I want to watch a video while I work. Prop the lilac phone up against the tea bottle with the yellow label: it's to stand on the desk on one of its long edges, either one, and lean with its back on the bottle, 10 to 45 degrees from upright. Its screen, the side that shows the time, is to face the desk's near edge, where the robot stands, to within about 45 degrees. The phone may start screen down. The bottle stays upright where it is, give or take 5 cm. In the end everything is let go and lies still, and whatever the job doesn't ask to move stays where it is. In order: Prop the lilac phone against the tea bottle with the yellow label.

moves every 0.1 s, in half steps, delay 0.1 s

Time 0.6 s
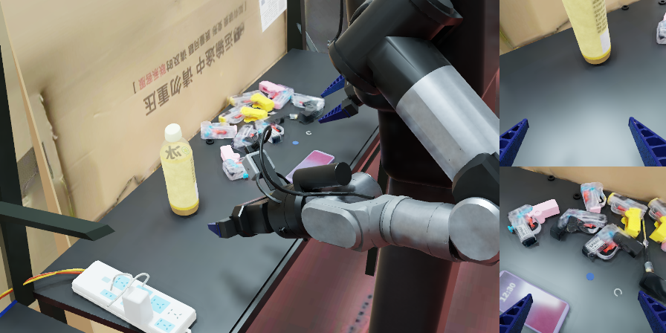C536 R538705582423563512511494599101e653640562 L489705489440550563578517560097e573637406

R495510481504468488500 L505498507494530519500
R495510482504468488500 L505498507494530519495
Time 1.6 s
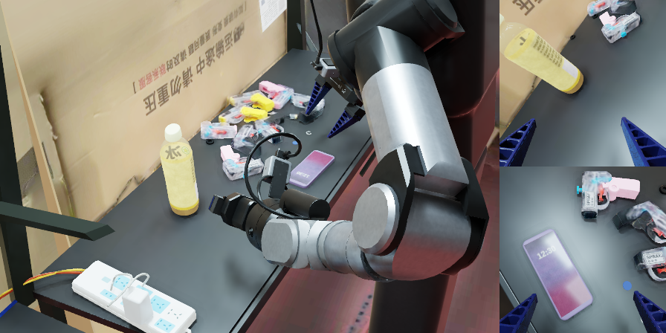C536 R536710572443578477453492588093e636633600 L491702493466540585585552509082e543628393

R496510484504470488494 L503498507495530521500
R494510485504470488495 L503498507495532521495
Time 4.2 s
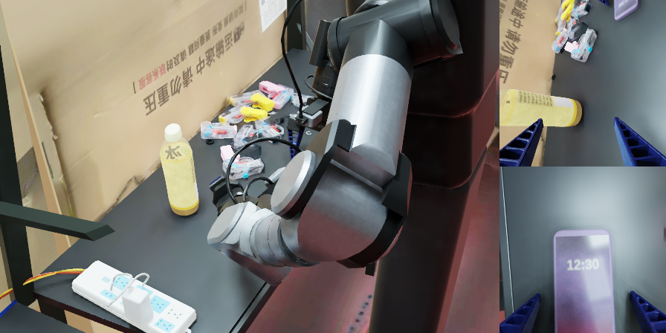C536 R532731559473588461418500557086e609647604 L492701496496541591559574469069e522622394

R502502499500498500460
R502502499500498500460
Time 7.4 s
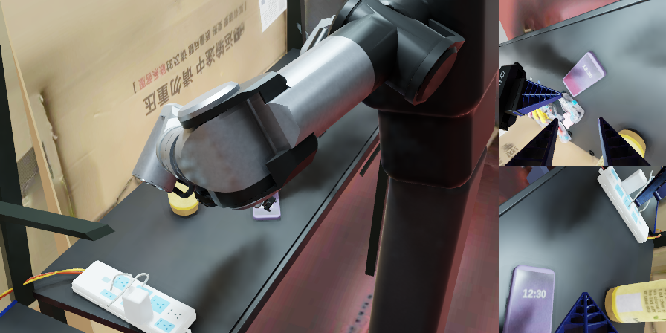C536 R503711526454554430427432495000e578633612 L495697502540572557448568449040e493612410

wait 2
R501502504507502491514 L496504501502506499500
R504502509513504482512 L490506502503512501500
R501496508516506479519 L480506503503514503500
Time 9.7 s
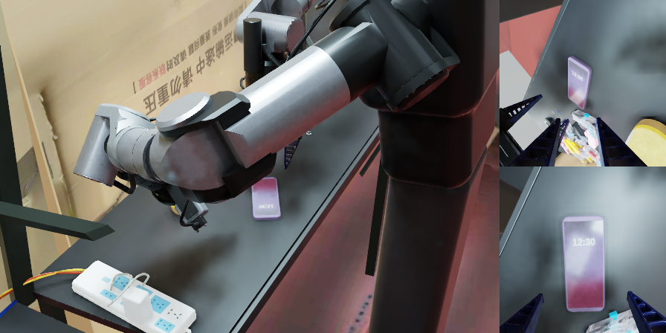C536 R507714536501597476400500497081e546622597 L484703505559570540427567489036e483627431

hold
hold
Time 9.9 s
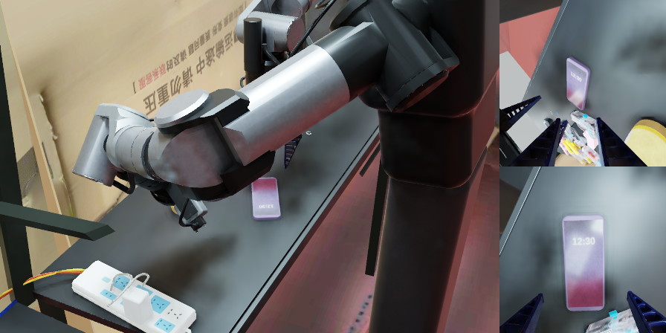C536 R507714536501597476400500497081e546622597 L483703504559571539427567489036e483626431

hold
hold
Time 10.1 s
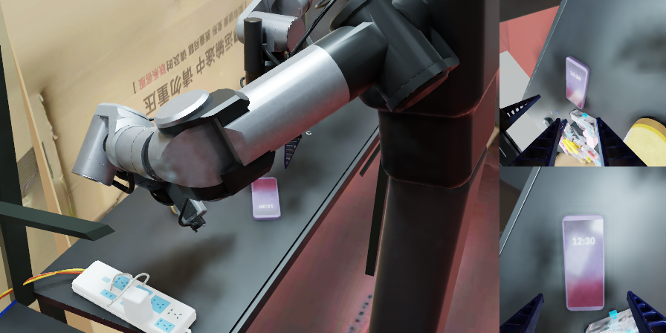C536 R507714536501597476400500497081e546622597 L483703504559571540427567489036e483626431

R500522496
R500544489
R507562489
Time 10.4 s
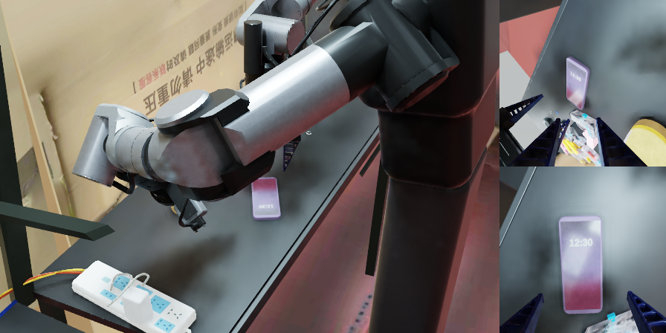C536 R506717536500597476400499497081e546624596 L483704504559571540427567489036e483626431

R503566490
R504554494
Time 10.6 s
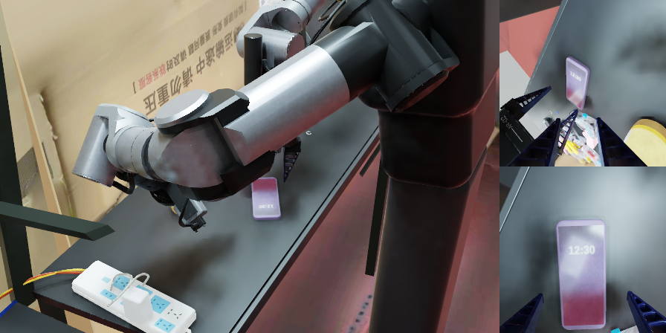C536 R506723534500597475400499497081e546627594 L483704504559571540427567489036e483626431

R504540499 Le494486502
R503530501 Le494486502
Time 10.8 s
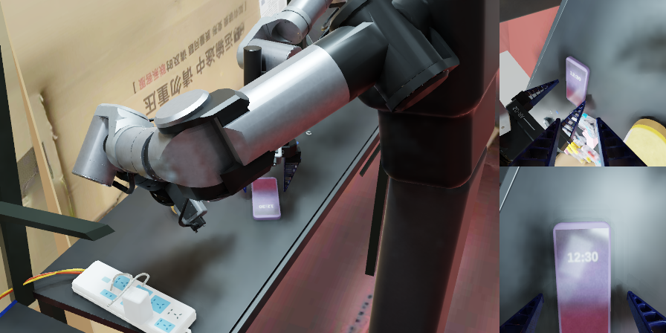C536 R507728534500597475400499497081e546630592 L483703505559570540427567489036e483626431

R503524501 L499500496
R502512499
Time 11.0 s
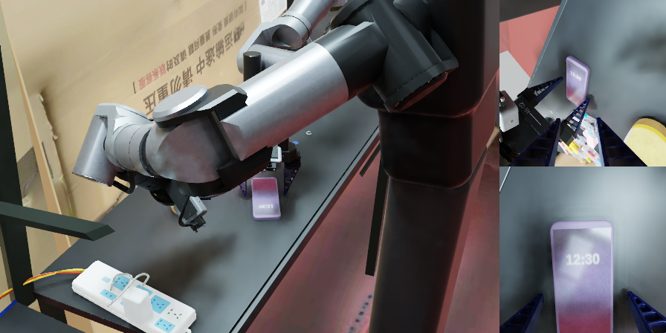C536 R507731534500597476400499497081e547631591 L483704505558571540426567489036e482625432

R502504499
R502502499500500500460
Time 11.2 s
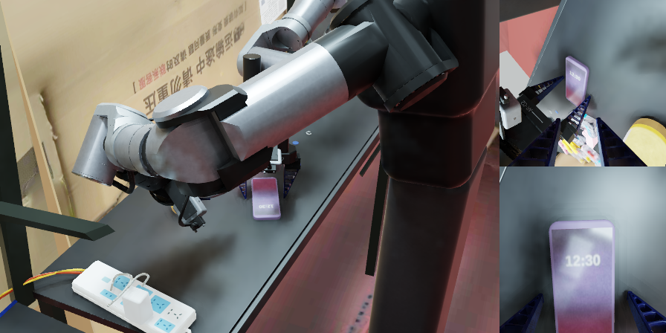C536 R507731534500597476400499497081e547632591 L483704505558571540426567489036e482625432

R502502499500500500460
R502502499499500498460
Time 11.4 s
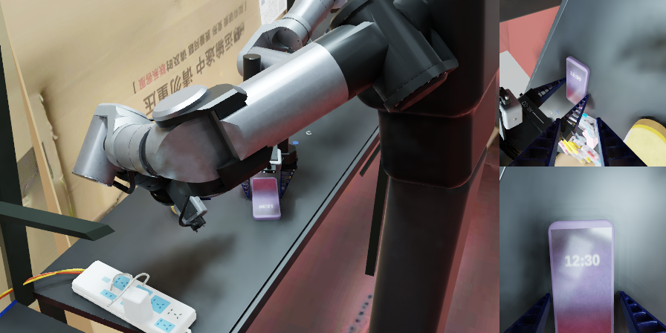C536 R507731534500597476400499497067e547632591 L483703504559571540427567489036e482625431

R502502499499500498460
R502502499502500499460
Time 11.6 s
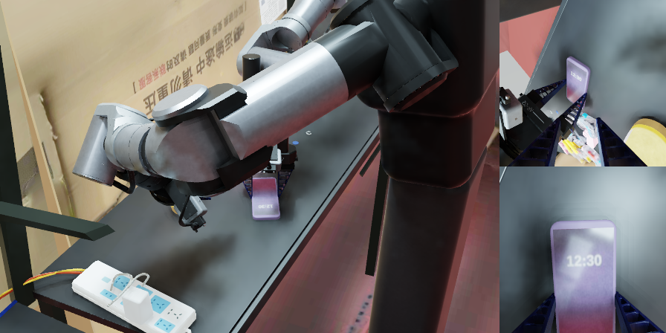C536 R507731534500597475400500497056e547632591 L483703505559571540427567489036e482624431

R502502499502500499460
R502486499
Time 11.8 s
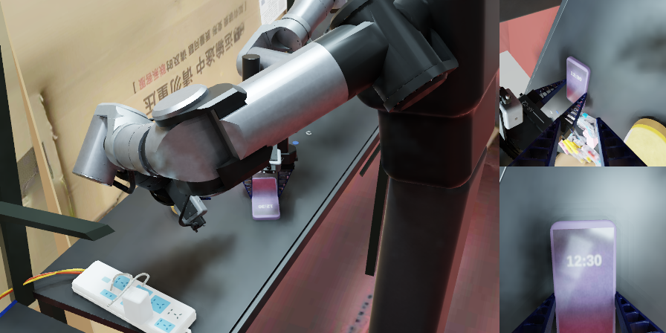C536 R507731534501597476400500497056e546632591 L483703505559571540427567489036e482624432

R502470499
R492450495499498509490e509484522
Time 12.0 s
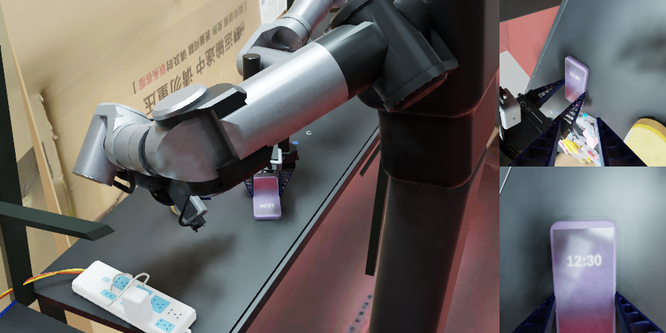C536 R507731534501597476400501497056e546632591 L483703505559571540427567489036e482624432

R481436490496498519490e513482529
R480456480495496527490
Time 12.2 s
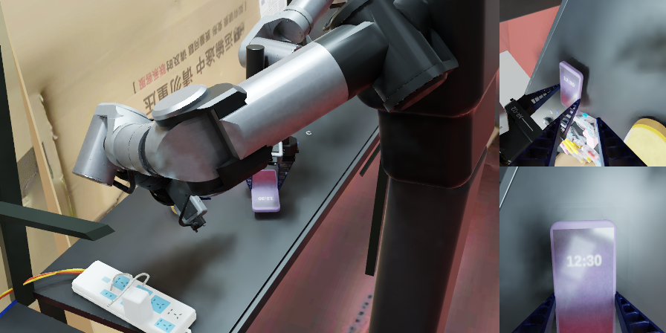C536 R506725534497597476400496497056e547630594 L483703505559571540427567489036e482624432

R474478478496494534490
R482490475494494534490 Le494488502
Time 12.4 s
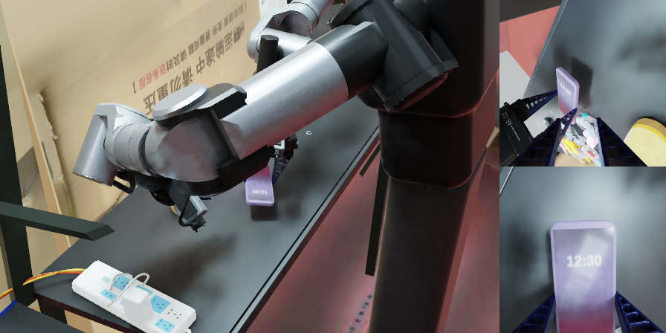C536 R503721532486596475401484496056e549629596 L483703505559571540427567489036e482624432

R480490480496496534490 Le494486502
R483490477495494532490
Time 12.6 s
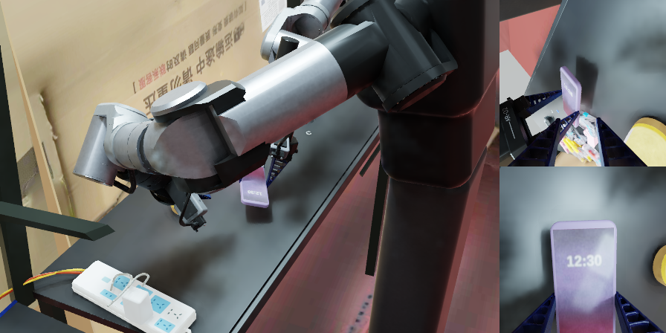C536 R500719530473593473405471494056e552631598 L483703505559571540427567489036e482623432

R480490476494494534490
R481492477494496534490
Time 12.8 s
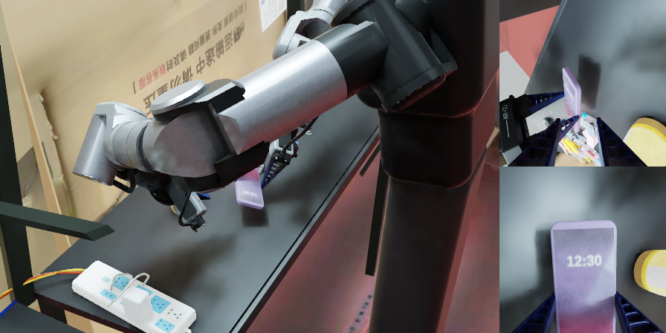C536 R497718528462588471410458493056e555634599 L483703505558571540426567489036e482623432

R483492479495496532490
R491496486496498519490
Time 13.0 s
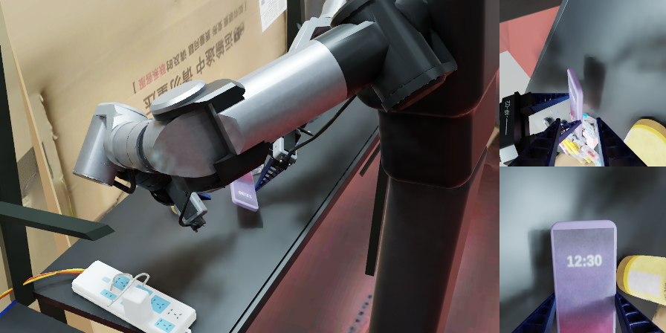C536 R495717526453583469414449492056e558637599 L483703504559571540427567489036e482623432

R494498489497498514490
R485492489499498520490
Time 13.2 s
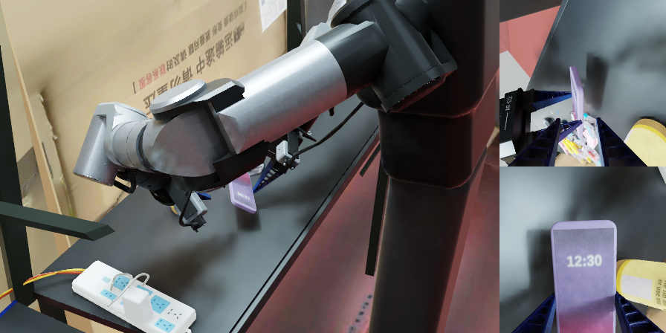C536 R493717524446578468420441492056e562640599 L483703505559571540427567489036e481623432

R489496489497500516490
R491498488496498512490
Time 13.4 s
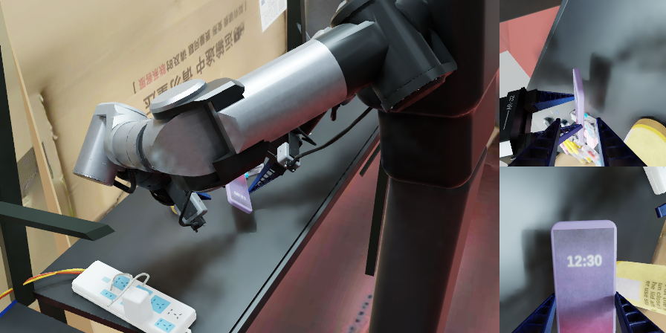C536 R492716523441573467424435492056e564643599 L483703505559571540427567489036e481623432

R494500496498500507490
R495498498498500507490e518516495 Le494490502
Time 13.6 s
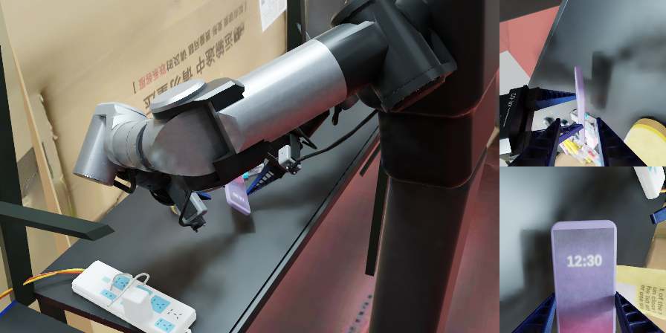C536 R491716522438571466427432492056e566645598 L483703505559571540427567489036e481623432

R491494493498498511490 Le495488504
R489494493499500513490
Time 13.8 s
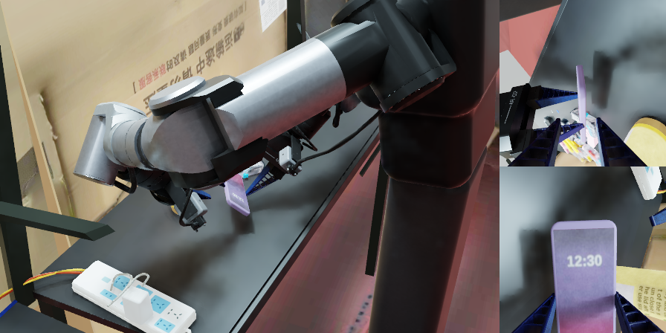C536 R490716522436569465429430492056e568646598 L483703505559571540427567489036e481622432

R489494493498500511490
R493496494498500507490
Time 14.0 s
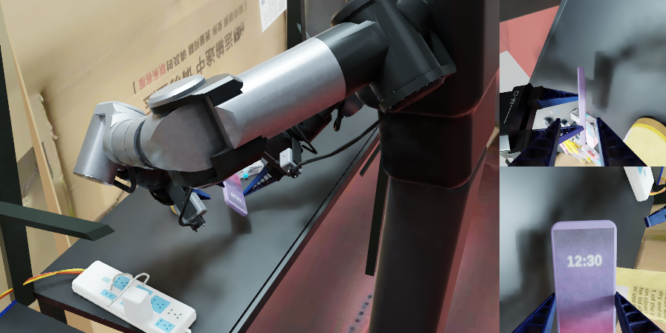C536 R489715521433566465433427492056e569648597 L483703505558571540426567489036e481622432

R496498500
hold
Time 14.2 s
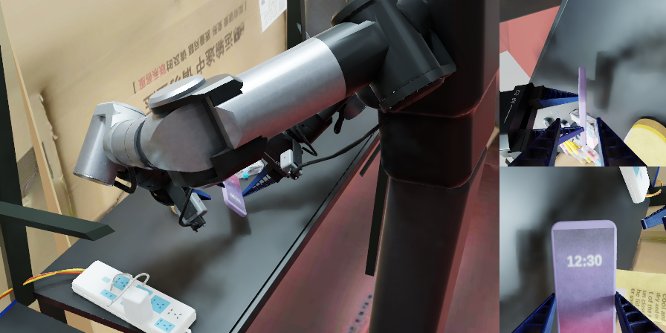C536 R489715521432564465434425492056e570649597 L483703504559571540427567489036e481622432

R496496500
R496496500
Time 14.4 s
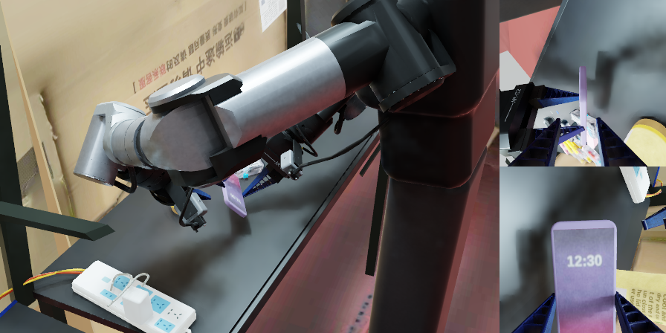C536 R489715521432564465434425492056e570649597 L483703505559571540427567489036e481621432

R496496500
hold
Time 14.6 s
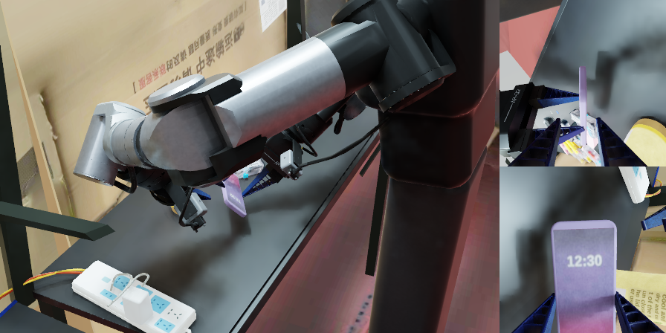C536 R489715521432564465434425492056e570649597 L483703505559571540427567489036e481621432

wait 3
L514520508
L527538515
L541546519
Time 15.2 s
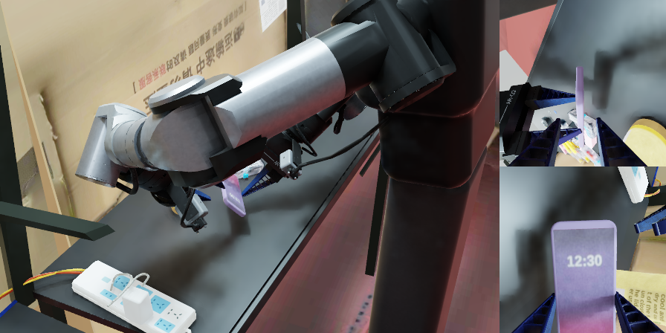C536 R489715521432564465434425492056e570649597 L483705505558571540426566489036e481622433

L540546521
L532534518
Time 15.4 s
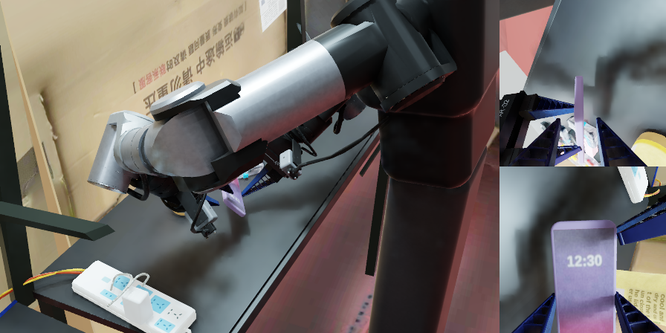C536 R489715521432564465434425492056e570649597 L488711508558571540426567489036e482625434

L524522512
L511512507500500500464
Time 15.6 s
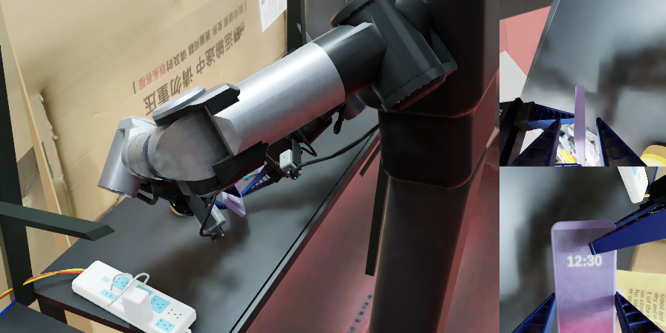C536 R489715521432564465434425492056e570649597 L491714510558571540426567489036e482627435

L507506502500500500464
L504502499498500501479
